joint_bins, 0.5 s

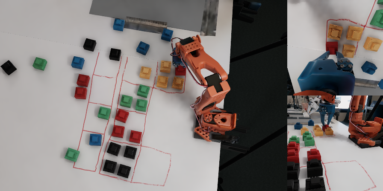R joints 59 -1 25 68 69, 98 -158 38, -2 -2 -100, 99 13 -2, 15. Camera 150 212 896, 4 -29 -96, -99 -15 0

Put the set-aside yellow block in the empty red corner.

130 118 115 153 130 59
